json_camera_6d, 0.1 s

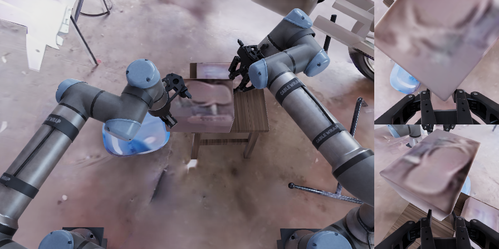R 159 -135 1010, -55 55 63, -48 -82 30, 40. L -73 -18 957, 11 34 93, 64 69 -33, 41. Camera 1381, -1 -41 -91
{"right": {"position": [0.159, -0.135, 1.010], "rotation": [-0.684, 0.138, -0.716, -0.481, -0.823, 0.301], "gripper": 0.040}, "left": {"position": [-0.073, -0.018, 0.957], "rotation": [0.757, -0.638, 0.141, 0.644, 0.692, -0.326], "gripper": 0.041}}

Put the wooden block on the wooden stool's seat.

{"right": {"position": [0.189, -0.138, 1.022], "rotation": [-0.677, 0.130, -0.724, -0.479, -0.825, 0.301], "gripper": 0.002}, "left": {"position": [-0.037, -0.027, 0.969], "rotation": [0.759, -0.640, 0.122, 0.640, 0.696, -0.326], "gripper": 0.003}}
